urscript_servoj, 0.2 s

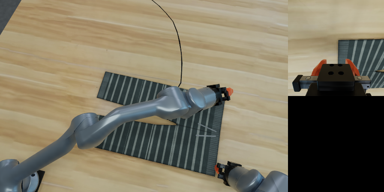R joints 56 85 -41 35 -13 -123, 173 -250 75, 29 4 -96, 3 100 5, 44. L joints -58 146 -131 24 11 -64, 430 -213 122, 55 -55 -63, 2 77 -64, 45. Camera 28 -7 918, 38 8 -92, 20 -98 0
servoj([0.9851, 1.4845, -0.7234, 0.6104, -0.2306, -2.1432]) # right
rq_move(130) # right
servoj([-1.0135, 2.5529, -2.2860, 0.4263, 0.1998, -1.1236]) # left
rq_move(129) # left

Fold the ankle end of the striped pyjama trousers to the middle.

servoj([0.9851, 1.4789, -0.7375, 0.6258, -0.2308, -2.1431]) # right
rq_move(127) # right
servoj([-1.0099, 2.5355, -2.2735, 0.4313, 0.1958, -1.1197]) # left
rq_move(127) # left
